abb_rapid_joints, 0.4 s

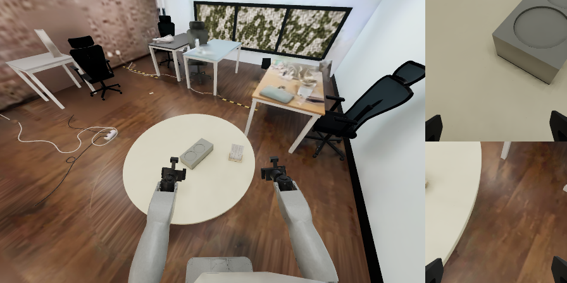R joints 6 -9 -1 96 1 -39 1, 590 -302 143, 78 -9 -62, 2 -99 16, 89. L joints -6 8 0 -96 0 40 0, 588 283 136, 76 8 -64, -2 -99 -14, 89. Torso joints -135. Base. Camera 159 63 885, 66 -1 -75, -1 -100 1
T_ROB_R: MoveAbsJ [6.4,-9.3,-0.8,96.5,0.9,-39.2,0.9], vmax, fine, tool0;
T_ROB_R: g_MoveTo 89.3;
T_ROB_L: MoveAbsJ [-6.4,8.3,-0.5,-96.5,0.2,40.3,-0.3], vmax, fine, tool0;
T_ROB_L: g_MoveTo 89.4;
Set_torso [-135.0];
Set_base [0.0,0.0,0.0];

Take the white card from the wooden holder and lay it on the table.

Set_base [19.6,-0.1,0.5];
